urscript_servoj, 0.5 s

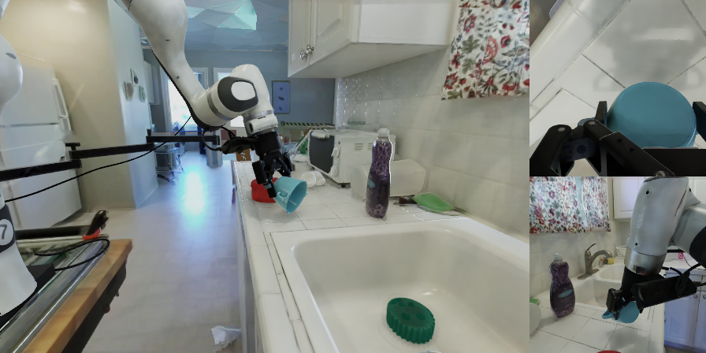R joints 74 31 -43 -124 2 154 82, 535 257 278, 25 -22 -94, 74 67 4, 78. Camera 364 -405 498, 18 95 -25, 98 -19 -1
servoj([1.2840, 0.5334, -0.7523, -2.1710, 0.0282, 2.6824, 1.4329])
rq_move(27)

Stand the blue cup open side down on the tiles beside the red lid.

servoj([0.8357, 0.4261, -0.4129, -2.0848, 0.4992, 2.4675, 0.9374])
rq_move(144)
